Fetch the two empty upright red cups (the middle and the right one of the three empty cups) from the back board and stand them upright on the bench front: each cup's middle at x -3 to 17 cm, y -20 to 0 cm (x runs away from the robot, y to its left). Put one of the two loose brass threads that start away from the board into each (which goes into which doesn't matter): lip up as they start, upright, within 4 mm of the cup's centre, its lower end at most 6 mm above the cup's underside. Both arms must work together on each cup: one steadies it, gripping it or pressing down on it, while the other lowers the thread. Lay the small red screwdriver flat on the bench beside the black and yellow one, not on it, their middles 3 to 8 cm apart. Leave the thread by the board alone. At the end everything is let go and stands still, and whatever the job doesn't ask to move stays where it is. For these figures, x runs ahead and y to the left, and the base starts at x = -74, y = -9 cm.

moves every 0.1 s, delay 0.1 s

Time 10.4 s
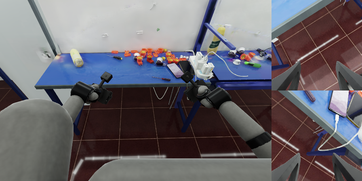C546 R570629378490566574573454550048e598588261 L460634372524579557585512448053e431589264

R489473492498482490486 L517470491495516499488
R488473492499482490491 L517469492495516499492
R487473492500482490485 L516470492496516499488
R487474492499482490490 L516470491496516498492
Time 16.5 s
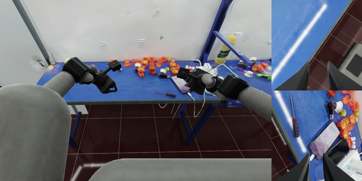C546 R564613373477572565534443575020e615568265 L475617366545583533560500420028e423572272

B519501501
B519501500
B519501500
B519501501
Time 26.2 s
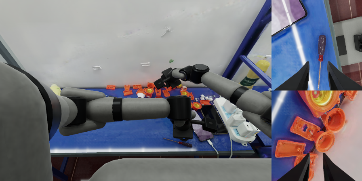C546 R535634391473589538449453573020e586569293 L546634312529595493477500403028e454569299

L506503497500503501500e508494504
L507502498501503501500
L507501497
L505500498
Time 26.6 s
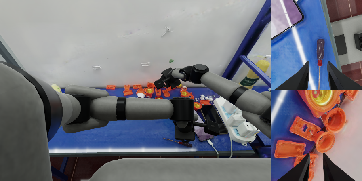C546 R535635391473588538449453573020e586569293 L547636311528596493474500403028e456568300

L503499500
L502499499
L502498499
L502498499
L502498499
L502498499
L502498499
L502498499
L501499499
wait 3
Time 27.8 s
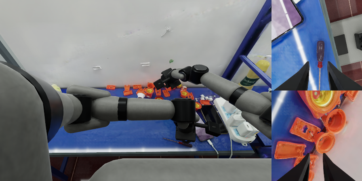C546 R535635391473588538449453572020e585569293 L548636311528596493473501404028e457568300

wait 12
R500504502500493499500 L502506498500501500500
R500509504500488499500 L503512496
R501507504500490500500 L501512496
R496500507502495501500 L501509498
R494499507502497500500 L501508501
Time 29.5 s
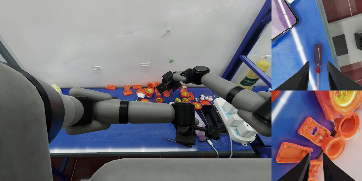C546 R536640391469589533441454567020e582569295 L549640309527596492472500404028e457569299

R493502505501497500500 L500508500
R497503505 L500508499499500500500
R499500505500498500500 L500505500
R498502503 L500505500
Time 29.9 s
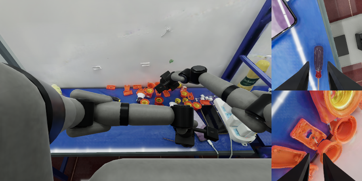C546 R534641393467588534439453564020e579569297 L549642309528596492472500404028e458571299

R498503503 L500505500
R496501504 L500506499
R497499502 L500503500
R499496502
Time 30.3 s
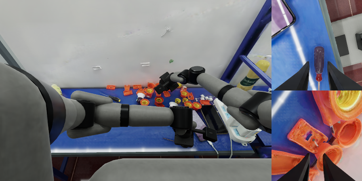C546 R533644393467589532438454564020e576569299 L549645310527596492472500404028e458571298

R500496502501500500480 L500499500500500500481
R500496502501500500480 L500499500500500500481
R501496502501500500491 L500499500500500500492
R501497501500500500491
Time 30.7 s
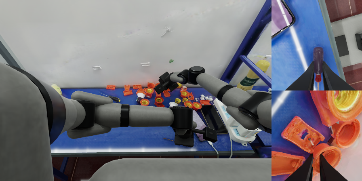C546 R533644394467589533438453563009e576569299 L549645309528596492472500404012e458572298

R501497501500500499491
R501497501
R501497501
R501497501
R501497501
R501497501
R500497501
R501497501
R501498500
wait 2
L497486502
L493473504
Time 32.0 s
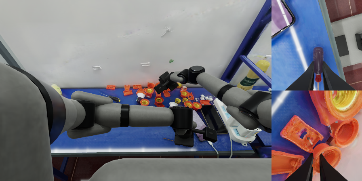C546 R533644394467588533438453563009e576569299 L549645309528596492472500404012e457571299

L487465508500502500500
L479467515
L475469516501501501500
L484480510
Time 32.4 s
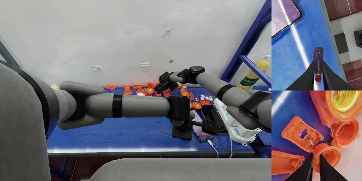C546 R533644394467589533438454563009e576569299 L544633312528596492470500405012e452564300

L480486511
L473489514499502500500
L466488519
R502494499 L465491523500501501500
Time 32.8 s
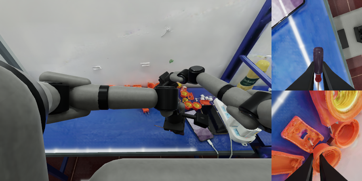C546 R532644394467589533438454563009e576569299 L536628317528596491467501406012e444557300

R503489497 L466494519
R505487497 L464497521500501501500
R506492498 L474497516
R504487492500503500491 L475497515
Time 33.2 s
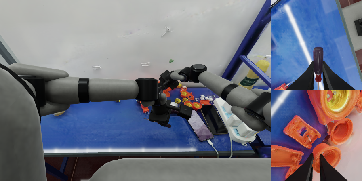C546 R533640393467589533437454562009e580568297 L524627323528595490465500406012e435550297

R500478486499504500491 L470497518500501501500
R498474483499504500491 L463497524
R504485489499504499491 L471497519
R504489482498504499491 L474497516501501501500
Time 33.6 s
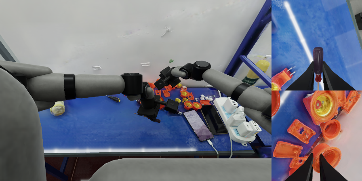C546 R532631388469589534439453565009e587566293 L514627330527596489464500407012e430546293

R502489474498505499491 L472497517
R499486469498505499491 L463496523501501501500
R502492479498505499491 L471497517
R503499475498505499491 L474497516
